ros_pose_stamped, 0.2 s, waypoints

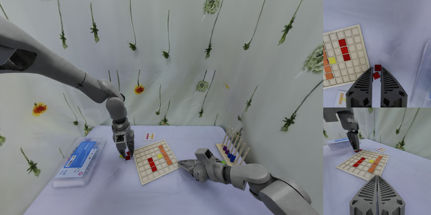R 273 -69 21, 57 60 -57, 73 -69 0, 0. L 325 217 28, 1 0 -100, -20 98 0, 30. Base. Camera -120 25 590, 87 0 -50, 0 -100 -1
right_pose: {position: {x: 0.2725, y: -0.0692, z: 0.0207}, orientation: {x: -0.812, y: -0.351, z: -0.429, w: 0.183}}
right_gripper: {position: 0.0000}
left_pose: {position: {x: 0.3246, y: 0.2174, z: 0.0282}, orientation: {x: -0.102, y: 0.995, z: 0.000, w: 0.004}}
left_gripper: {position: 0.0301}
base: {forward: 0.0000, left: 0.0000, turn_left: 0.000}

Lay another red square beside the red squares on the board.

right_pose: {position: {x: 0.2723, y: -0.0709, z: 0.0186}, orientation: {x: -0.816, y: -0.347, z: -0.427, w: 0.178}}
left_pose: {position: {x: 0.3213, y: 0.2188, z: 0.0235}, orientation: {x: -0.106, y: 0.994, z: 0.003, w: 0.003}}
left_gripper: {position: 0.0312}
base: {forward: -0.0002, left: 0.0001, turn_left: 0.000}
